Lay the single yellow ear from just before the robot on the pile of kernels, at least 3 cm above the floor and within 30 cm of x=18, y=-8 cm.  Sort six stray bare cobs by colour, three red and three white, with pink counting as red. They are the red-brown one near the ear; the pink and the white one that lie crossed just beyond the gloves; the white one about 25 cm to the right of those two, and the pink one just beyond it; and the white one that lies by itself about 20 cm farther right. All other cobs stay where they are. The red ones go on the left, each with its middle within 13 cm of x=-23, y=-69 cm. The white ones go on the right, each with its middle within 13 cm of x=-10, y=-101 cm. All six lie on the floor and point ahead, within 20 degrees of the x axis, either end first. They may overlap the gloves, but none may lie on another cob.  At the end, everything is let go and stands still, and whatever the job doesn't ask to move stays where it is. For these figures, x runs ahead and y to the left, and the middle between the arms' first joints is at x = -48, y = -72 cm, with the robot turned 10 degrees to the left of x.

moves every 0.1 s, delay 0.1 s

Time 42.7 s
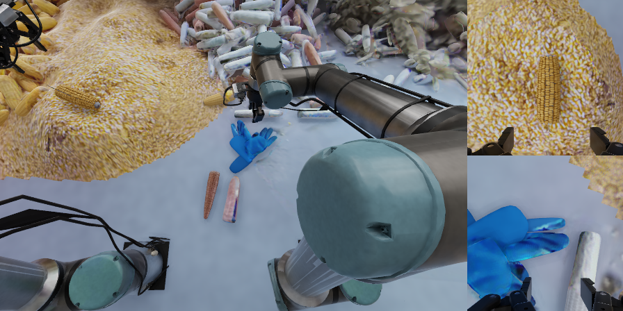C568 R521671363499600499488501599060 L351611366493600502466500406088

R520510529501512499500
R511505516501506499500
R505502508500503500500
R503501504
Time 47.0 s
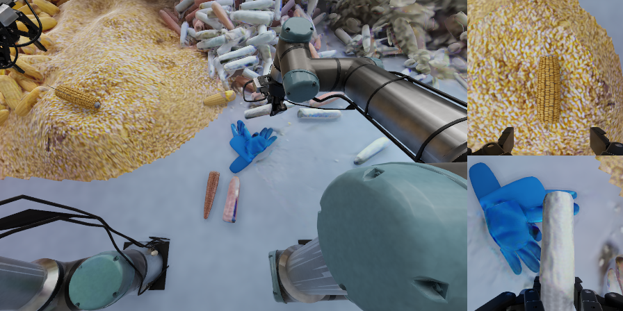C568 R535658357500600500473500596037 L351611366493600502466500406088

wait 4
R500501500
R504503498500498501490
R508505494500494501490
R514508488500489501490
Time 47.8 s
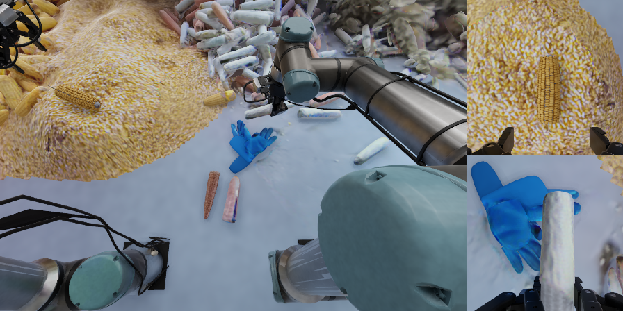C568 R535658356500600500471500596037 L351611366493600502466500406088

R520511483500485500490
R526514477500480500490
R530516472500476500490
R534519467500473500490
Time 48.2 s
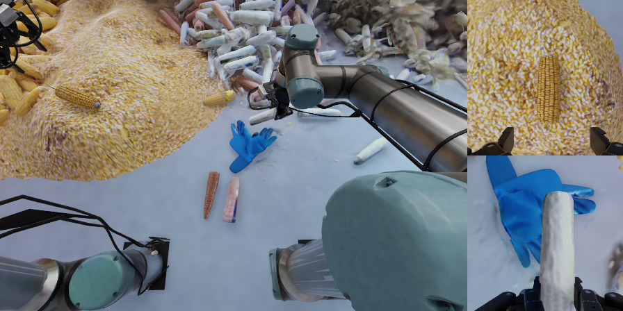C568 R540661352500600500459500591037 L351611366493600502466500406088

R536521462500470500490
R536523458500468500490
R536525455500466500490
R535526452500465500490
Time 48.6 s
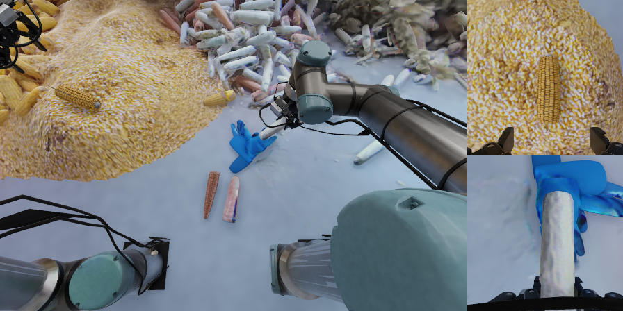C568 R548666343500600500438500578037 L351611366493600502466500406088

R534526450500464500490
R531526449500464500490
R529526449500465500490
R525526450500466500490
